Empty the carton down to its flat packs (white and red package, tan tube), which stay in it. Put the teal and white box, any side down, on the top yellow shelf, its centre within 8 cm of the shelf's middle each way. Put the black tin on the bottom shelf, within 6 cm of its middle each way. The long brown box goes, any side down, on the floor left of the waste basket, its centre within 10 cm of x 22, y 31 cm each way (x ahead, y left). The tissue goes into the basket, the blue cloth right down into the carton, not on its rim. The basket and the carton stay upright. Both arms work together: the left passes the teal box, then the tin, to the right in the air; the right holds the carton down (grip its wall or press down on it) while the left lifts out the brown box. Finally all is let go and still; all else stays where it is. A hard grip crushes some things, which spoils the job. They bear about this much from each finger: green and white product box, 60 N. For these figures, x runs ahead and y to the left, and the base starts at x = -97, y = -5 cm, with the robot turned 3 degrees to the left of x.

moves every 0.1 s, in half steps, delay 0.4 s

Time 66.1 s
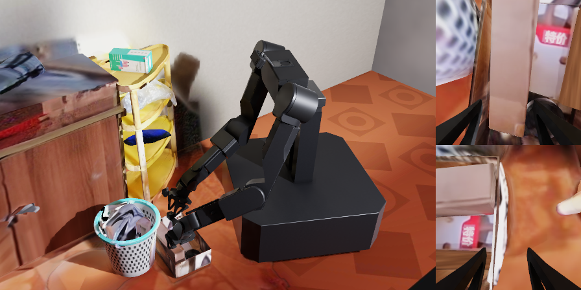C534 R447866643453584473448499586048e518789705 L454866595465591523577514562060e532778570

R505510479e477486480 L505522497
R503510480e475484480 L506524499
R502508486 L507520495
R509510491501500496491 L511516494497498495491
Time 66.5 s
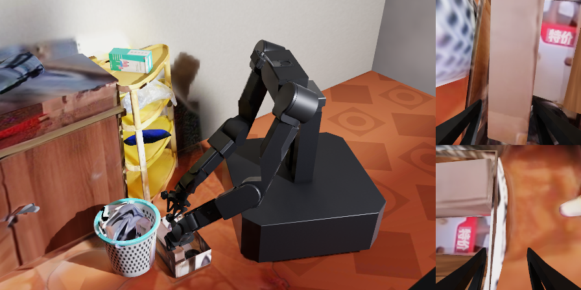C534 R446870643453584473448498586048e514787702 L453869595466591523577513563060e528777572

R513504484499500496491 L511512492497498495491
R511500480498500498482 L511508496498500498482
R509498479498500498482 L511506496498500498482
R509498483498500498482 L511506496498500498482
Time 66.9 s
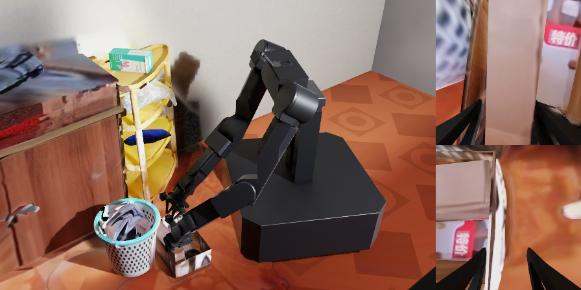C534 R444871643454584473449499586046e511785700 L452872596466591523577513563058e525776575

R504498490498500500485 L511508496498500498482
R503498496500500500487 L511508494498500498491
R502500502500500498491 L511508494498500498491
L509506495498500498491
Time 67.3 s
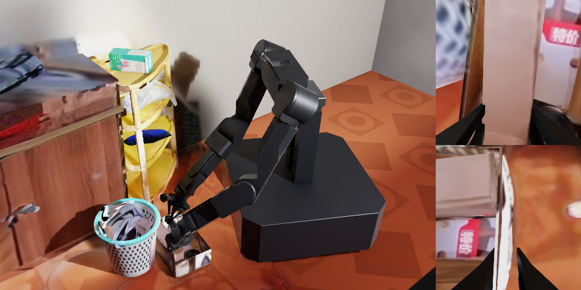C534 R445871641454585473449500586023e511785699 L452872596466591522577513563044e525776575

R499500504 L509506495
L507504495
L505502495
L505504495
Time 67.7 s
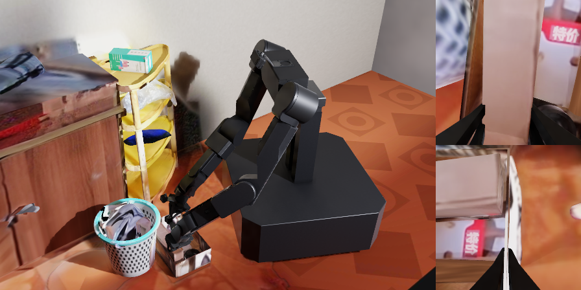C534 R446871640455585472448501586003e511785698 L452872596466591522577514563043e525776575

L505504495
L507504495
L507504495
L505504495
L505504495
L507504495
R500504502 L509506495
R502510500 L507504495
R504510503 L507488495
R507510505 L509472497
R509510506 L512456498
R509510506 L510444485503500505490
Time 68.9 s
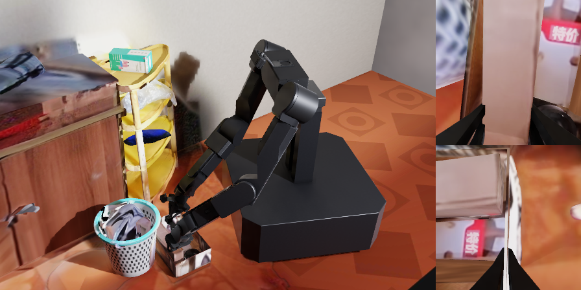C534 R445871640455584471448501586003e510785698 L452872595466591522577514563043e525776575

R509510506 L517434480503500507490
R509510506 L523426483503500507490
R509510506 L525422482503500509490
R509510506 L519416473502500511490
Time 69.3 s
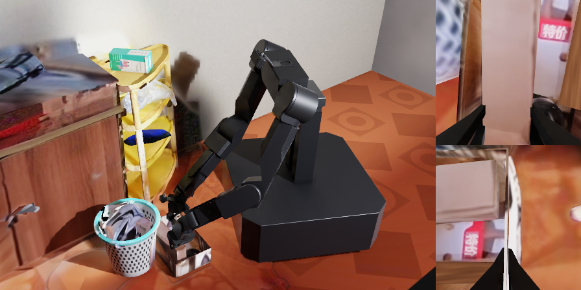C534 R445871640455584471448501585003e509784698 L456868596470593520577512562042e531778572

R509510506 L508428477502500511490
R509510506 L512440463500500510490
R509510506 L523444455501500506490
R509510506e491496503 L524454449
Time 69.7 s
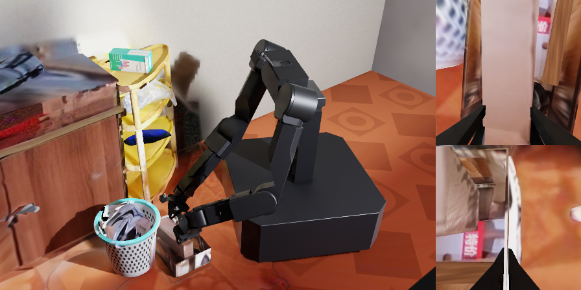C534 R445871640454584471448501585003e509784698 L463858594471593521578510562042e544780566

R509510506e491494503 L522466441499498506490
R509508506506494501497 L526472439503498507490
R507506507 L533478430
R507506507 L536480425
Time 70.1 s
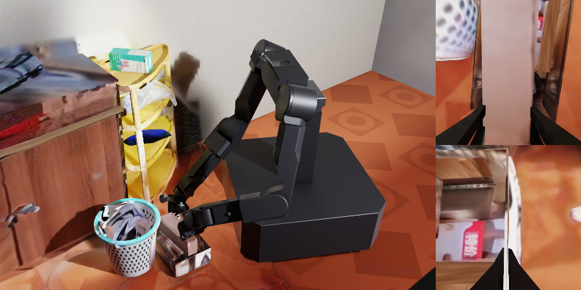C534 R445871640454584471450502586003e509784698 L468849588469593521578512562042e552779560

R507506505 L531476432
R507506505 L529476434
R507506507500500498540 L518480424497496504490
R507506507500500498540 L509484420499492504490
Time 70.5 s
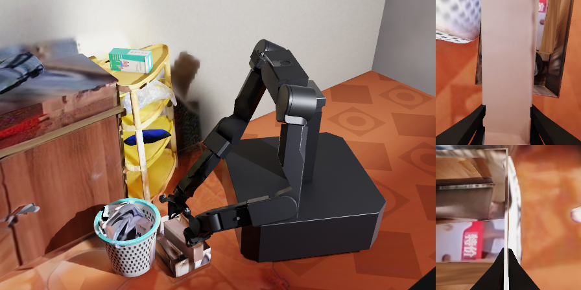C534 R445871639454584472448501586003e508783697 L474847579468592522577512562042e559776554

R503504507500502500535 L504488413498488502490
R502496498500500502515 L507492406496486499490
R505492495498500500505 L503490405498486502490
R509490497 L497486404497488504490
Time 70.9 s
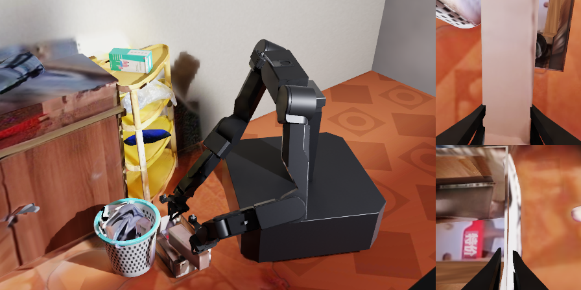C534 R445872640455585472448501586022e508783697 L480845566467592522577512563042e564771547

R510480500 L495484404497488504490
R512470500e514510539 L497484404495486503490
R508462499e512508540 L499484407495486503490
R510442502499494508500 L500496409497488504490
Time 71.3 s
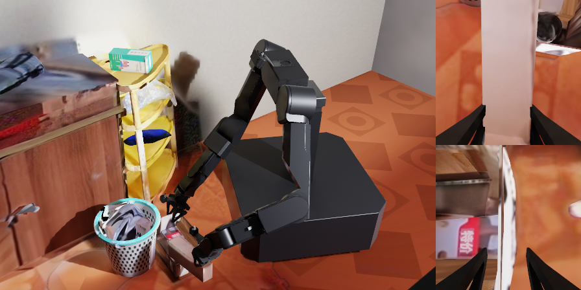C534 R446872641455585473449500586046e508783698 L482847554467592520572511568042e565767544

R518428499495496505500 L498506409498488502490
R510440487493496507500 L500504435498490500490
R502442486492498509500 L503526458498494500490
R506438489495498505500 L501548468498496502490
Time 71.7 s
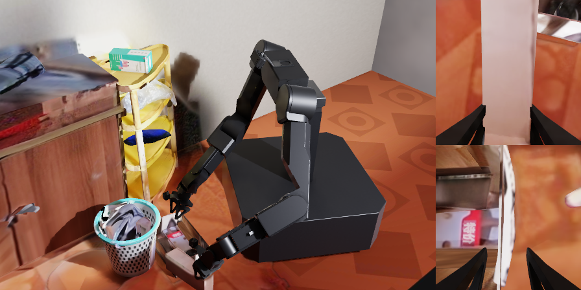C534 R450869644457587475450500587047e512786706 L483847538463591517567513573042e563763540

R505454493495496505500 L499534480500494498490
R498474489495498505500 L495542505
R494484489 L489546504
R496484487 L491544503
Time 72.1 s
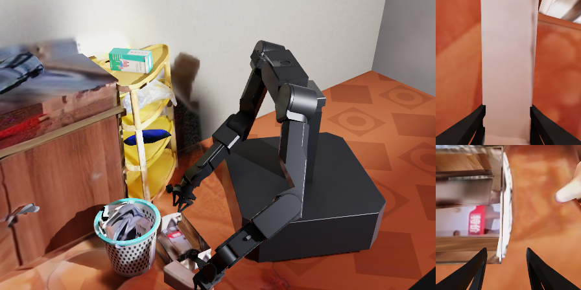C534 R453861646456586475450500587047e517788713 L484852526462591514563515576042e557761539

R496484487 L498538502
R496484487 L500532498
R497490491 L496524499
R499494494 L496518501
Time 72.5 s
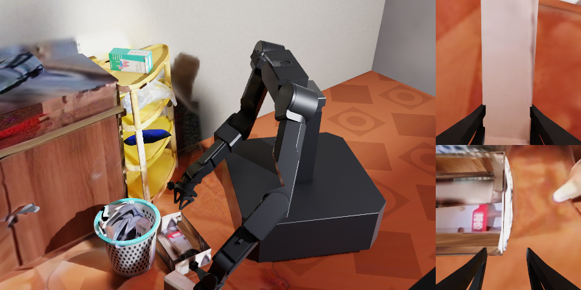C534 R454858647456586474450500586047e519789716 L484860525462591514563515576042e548762542

R499494496 L498510500
R499498496 L496510497
R500504502 L492512499
R500504502 L485514504
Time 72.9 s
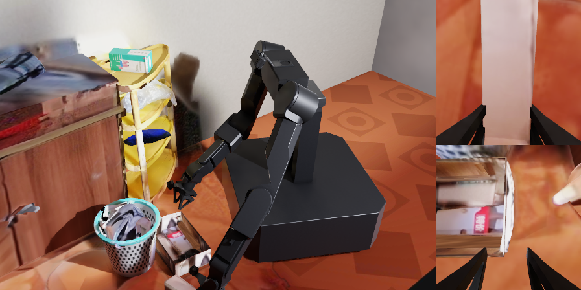C534 R454857646455585473449501586047e519789716 L484868525462592514563514577042e535762547

R499506506 L485516506
R501508506 L487518506
R500504502 L487512506
L487506506
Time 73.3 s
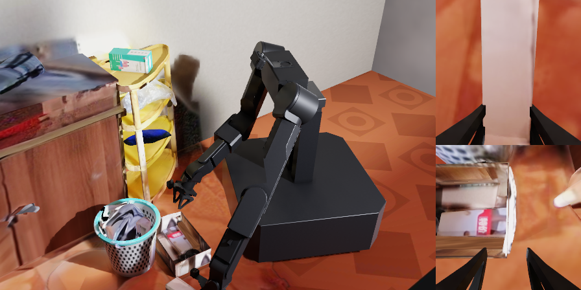C534 R454855644455585472449501586047e519790716 L485870524463592513562513577042e531762549

L491506509
L491506509e508508501
L491504509e510508500
L485504516509488508490
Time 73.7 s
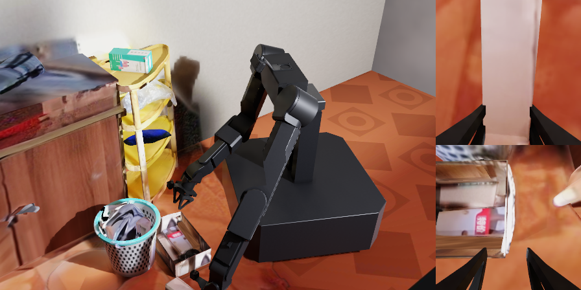C534 R454857645455585472449501586047e519793717 L485872524462592514562513578042e531764549

L492504511
L496504510
L499504506
L499504504
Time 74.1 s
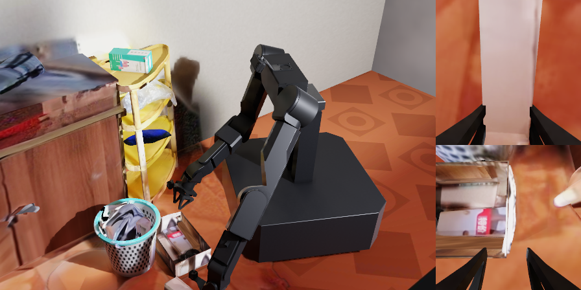C534 R454856645455585472449501586047e519793717 L483872523463592513563515577042e531765549

L498502502
hold
hold
hold
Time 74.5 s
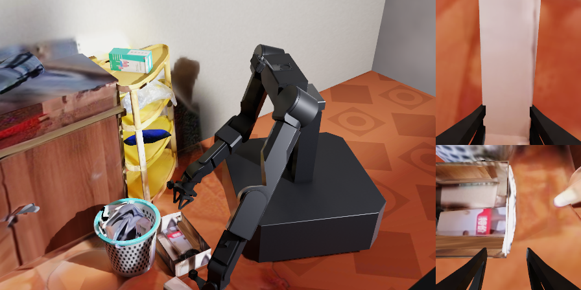C534 R454856645455585472449501586047e519793717 L483872524462592513562514577041e531765549

hold
L500502500500500500521
L500502500500500500521
L500502500500500500514
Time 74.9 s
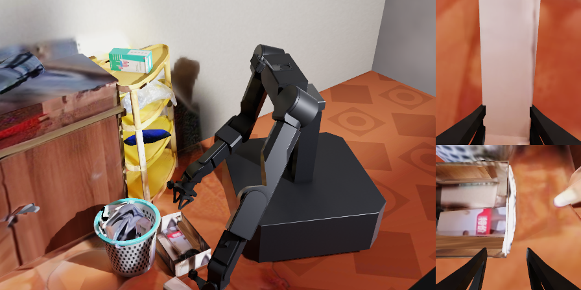C534 R454856645455585472449501586047e519793717 L483872524462591513562514577041e531765549

hold
hold
hold
hold
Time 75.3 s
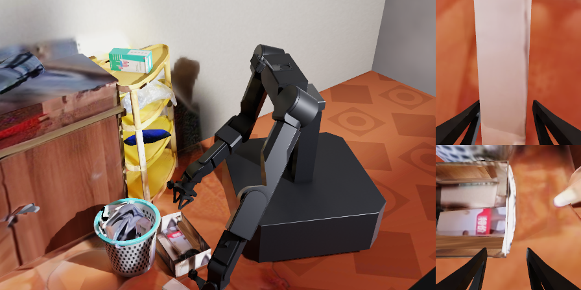C534 R454856645455585472449501586047e519793717 L483872524462591514562514577060e531765549

R519462507 L505486497
R519462507 L511470496
R530436501493496505500 L512432474494506509500
R548428504497494508540 L493394465492504511500
R555410499493488517540 L478380474492506511500
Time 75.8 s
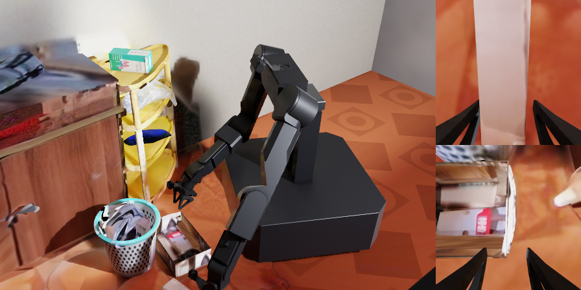C534 R454855646455585474449500586047e520793718 L483872526463592514561512578060e534766548

R558418489490484523530 L467398507492510509500
R557424483489482529511 L465418529491512503500
R557442487492484525500 L463448551492512497491
R551452488493486521500 L459474564492512497491
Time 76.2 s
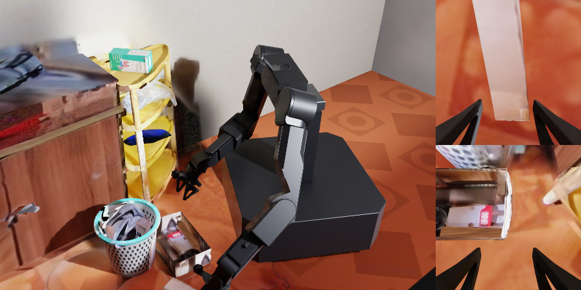C534 R460842648452583473447497585071e524793726 L489863526467593515561509578060e556771544

R542456491495488517500 L460492583497514495482
R540460492495488517500 L463496581497514493482
R540460492493488519500 L460492571495512493482
R543462495495488517500 L456492574495512495492
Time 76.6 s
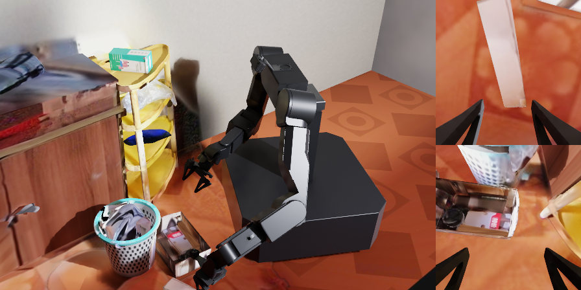C534 R469827646440571463439489579090e530793733 L486850531472595510567512574054e563772545

R531478495496492510500 L457488552498510502500
R529476495496492510500e523504510 L461490552498510500500
R531470495497490516500 L467494555493512491500
R539466496494488515500 L454494582497514491500
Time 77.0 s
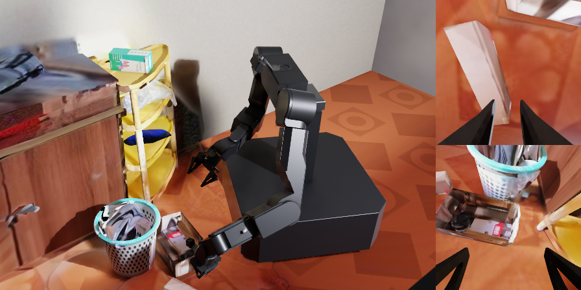C534 R475818645433560456435482574090e534793738 L483852545482598508573508567028e560779552

R527480498497492508500 L460492560500510498500
R514496500 L467494551498508498500
R507504497 L473500554493510493500
R507506497 L458500582497514493500
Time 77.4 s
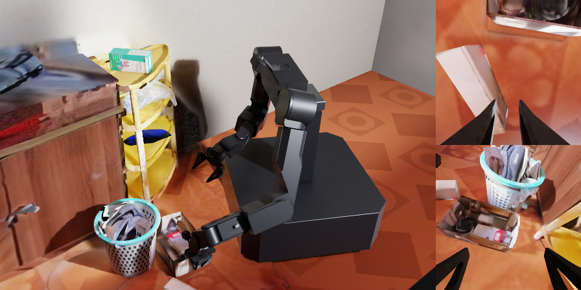C534 R480812644430552452433476571090e537793740 L480853553488599505577506563026e555782557

R507506497 L468498560499510496500
R505506497 L474504546498506498500
R503504496 L478514547495504495500e467500519
R502502498 L470516572497508493500e456502532
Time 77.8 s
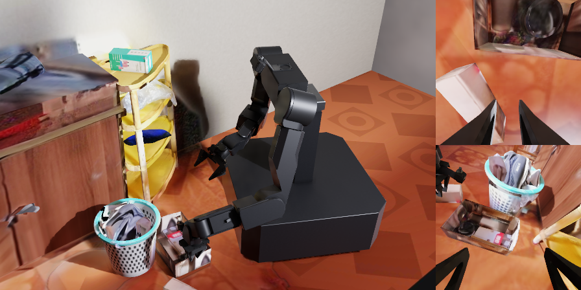C534 R482809644429548448432474569090e538792742 L476853565494600502581503558026e549785563

L477508555501508496500
L480522537
L485538530
L487540541
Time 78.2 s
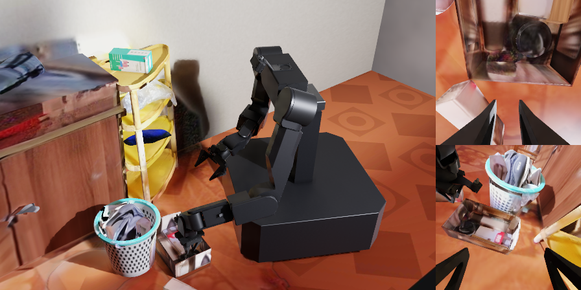C534 R483809644430549448432475569090e538792742 L472855576498600499584502555026e544787569

L489522533
L490520513
L488526496
L492528499
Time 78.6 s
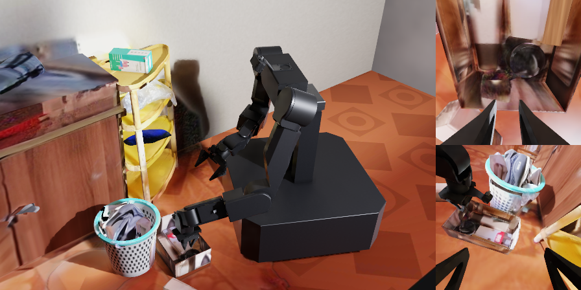C534 R483809644430549448432475569090e538792742 L468861587499600500585501553026e538787574

L494524501
L493518505
L491514503
L492512501
